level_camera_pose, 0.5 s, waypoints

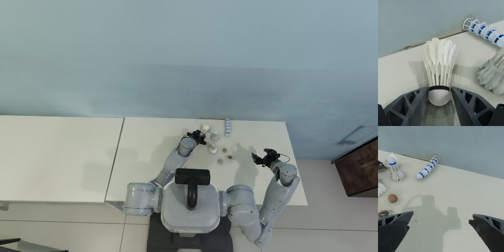R 457 1112 496, -24 58 78, 95 -2 31, 79. L 120 1229 689, 47 53 71, 83 -1 -55, 28. Camera 1245, 2 85 52, 100 -2 0
R614778374476558578595498531079 L530807422547553571583499445028

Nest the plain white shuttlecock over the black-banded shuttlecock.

L530807423547553571584500445014
